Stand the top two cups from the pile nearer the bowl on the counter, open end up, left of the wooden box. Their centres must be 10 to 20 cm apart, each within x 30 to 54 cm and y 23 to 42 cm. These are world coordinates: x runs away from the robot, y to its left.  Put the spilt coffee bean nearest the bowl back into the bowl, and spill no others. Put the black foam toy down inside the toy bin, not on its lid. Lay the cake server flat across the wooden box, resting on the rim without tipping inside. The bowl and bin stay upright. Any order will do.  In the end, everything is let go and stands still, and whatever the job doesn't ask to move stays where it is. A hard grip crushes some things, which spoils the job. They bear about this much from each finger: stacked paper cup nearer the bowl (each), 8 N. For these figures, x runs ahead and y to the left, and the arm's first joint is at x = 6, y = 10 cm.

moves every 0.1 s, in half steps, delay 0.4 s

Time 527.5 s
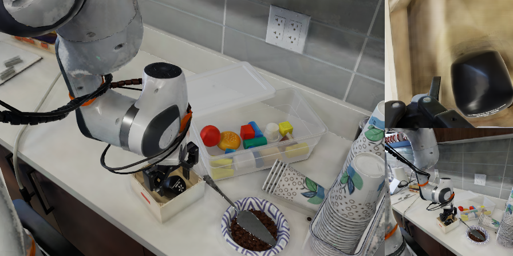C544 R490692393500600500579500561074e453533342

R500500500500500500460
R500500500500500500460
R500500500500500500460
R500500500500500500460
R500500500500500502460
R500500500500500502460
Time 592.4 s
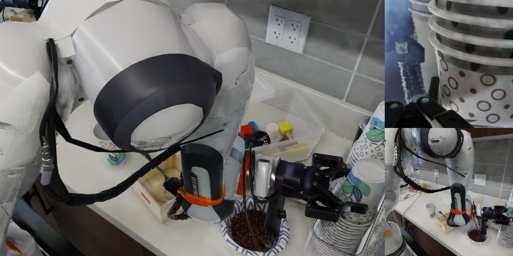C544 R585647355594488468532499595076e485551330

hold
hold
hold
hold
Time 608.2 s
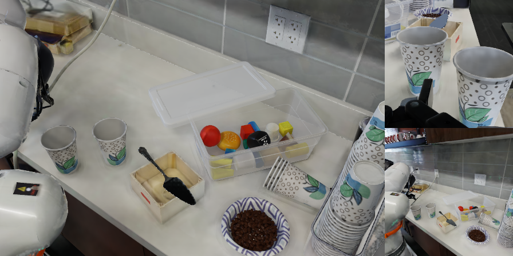C544 R406666433581517443443498418088e411597399

hold
hold
hold
hold
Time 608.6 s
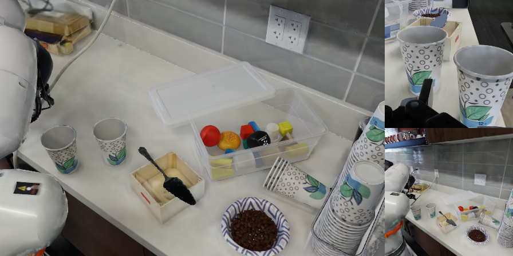C544 R406666433580517443442499419088e411598399

hold
hold
hold
hold
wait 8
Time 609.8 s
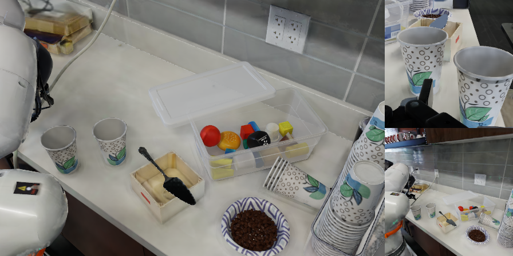C544 R405666433581517443443499418088e411597399

hold
hold
R496502500
R496502500
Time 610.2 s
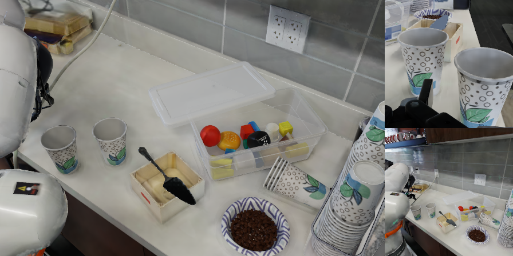C544 R406666433581517443443499418088e411597399

R496502500
R496502500
hold
hold
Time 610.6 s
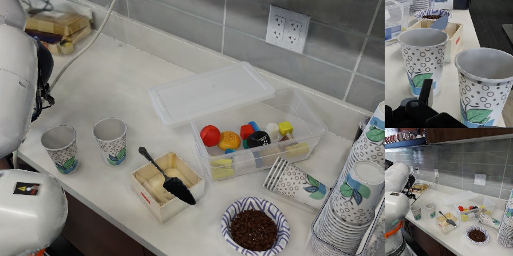C544 R406666433581517443443499418088e411597399

hold
hold
hold
hold
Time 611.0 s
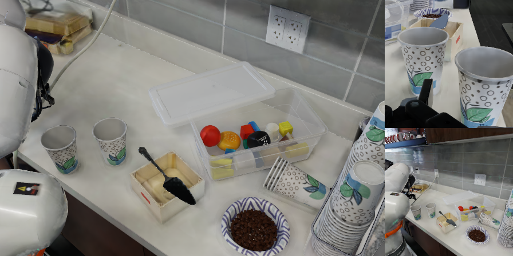C544 R406666433580517443443499418088e411597399

hold
hold
hold
hold
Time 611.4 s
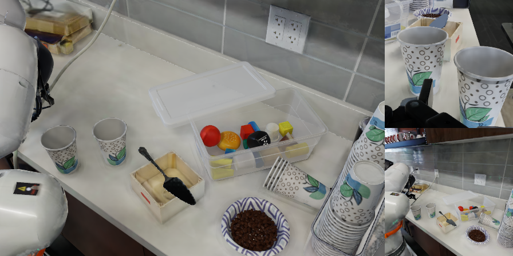C544 R406666433580517443442498418088e411597399

done
